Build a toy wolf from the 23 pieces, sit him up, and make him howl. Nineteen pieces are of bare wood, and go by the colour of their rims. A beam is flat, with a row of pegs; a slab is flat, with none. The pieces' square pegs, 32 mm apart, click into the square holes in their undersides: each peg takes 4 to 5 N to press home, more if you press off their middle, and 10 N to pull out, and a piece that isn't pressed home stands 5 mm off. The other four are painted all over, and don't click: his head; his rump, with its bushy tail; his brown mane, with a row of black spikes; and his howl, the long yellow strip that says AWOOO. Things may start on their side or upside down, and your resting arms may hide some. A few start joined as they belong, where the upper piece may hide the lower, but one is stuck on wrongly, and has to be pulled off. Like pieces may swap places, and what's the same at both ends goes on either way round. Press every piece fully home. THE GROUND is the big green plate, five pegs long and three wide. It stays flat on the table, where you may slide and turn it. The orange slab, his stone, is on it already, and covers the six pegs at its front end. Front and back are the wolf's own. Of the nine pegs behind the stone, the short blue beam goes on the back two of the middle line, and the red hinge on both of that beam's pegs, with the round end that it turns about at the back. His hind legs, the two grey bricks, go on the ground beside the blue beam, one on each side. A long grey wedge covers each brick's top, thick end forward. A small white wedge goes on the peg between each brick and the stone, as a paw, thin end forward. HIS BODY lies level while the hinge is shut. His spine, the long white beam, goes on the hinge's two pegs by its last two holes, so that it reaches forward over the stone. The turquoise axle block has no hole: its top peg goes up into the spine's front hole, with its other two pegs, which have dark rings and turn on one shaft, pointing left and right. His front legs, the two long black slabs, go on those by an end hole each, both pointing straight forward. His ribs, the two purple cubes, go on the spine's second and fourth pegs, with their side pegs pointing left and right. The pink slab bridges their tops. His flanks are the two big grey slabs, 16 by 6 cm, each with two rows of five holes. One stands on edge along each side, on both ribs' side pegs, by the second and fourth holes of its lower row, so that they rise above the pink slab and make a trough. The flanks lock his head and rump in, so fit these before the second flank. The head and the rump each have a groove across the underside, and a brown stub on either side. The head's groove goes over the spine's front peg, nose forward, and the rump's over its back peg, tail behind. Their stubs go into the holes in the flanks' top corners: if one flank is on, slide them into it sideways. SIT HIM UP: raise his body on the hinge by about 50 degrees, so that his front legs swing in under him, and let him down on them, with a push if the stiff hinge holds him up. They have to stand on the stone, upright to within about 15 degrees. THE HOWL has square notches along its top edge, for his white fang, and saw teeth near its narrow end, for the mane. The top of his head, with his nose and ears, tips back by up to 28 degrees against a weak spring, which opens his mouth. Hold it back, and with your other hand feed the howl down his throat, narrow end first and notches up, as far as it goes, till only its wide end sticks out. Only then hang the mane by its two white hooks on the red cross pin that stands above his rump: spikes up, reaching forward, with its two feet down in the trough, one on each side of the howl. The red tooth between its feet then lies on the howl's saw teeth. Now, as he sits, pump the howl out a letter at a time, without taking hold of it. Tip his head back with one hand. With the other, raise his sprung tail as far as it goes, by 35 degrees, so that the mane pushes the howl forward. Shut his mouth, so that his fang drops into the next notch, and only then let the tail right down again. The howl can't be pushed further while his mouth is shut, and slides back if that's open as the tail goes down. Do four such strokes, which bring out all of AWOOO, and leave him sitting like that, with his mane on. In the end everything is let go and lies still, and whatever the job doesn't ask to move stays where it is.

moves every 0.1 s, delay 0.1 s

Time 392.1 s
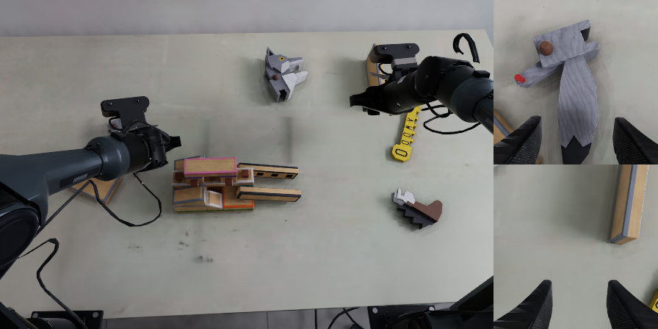C564 R570658357494590542600503509039 L441669336465583545592522532055

R522491520509509499500 L500501502
R514495520508505499500 L501501502
R508496519508502499500 L501501502
R507495518507501499500 L500502502
